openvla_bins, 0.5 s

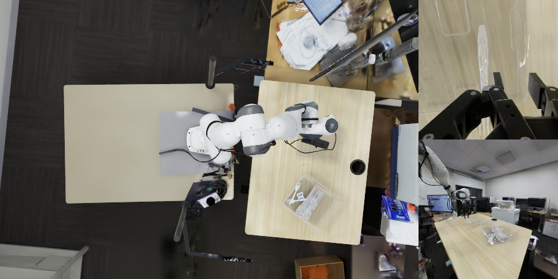R 561 -64 1965, -4 0 100, -96 -29 -3, 34. Camera 2023, 2 0 -100

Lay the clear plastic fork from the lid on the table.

136 129 137 127 129 127 99
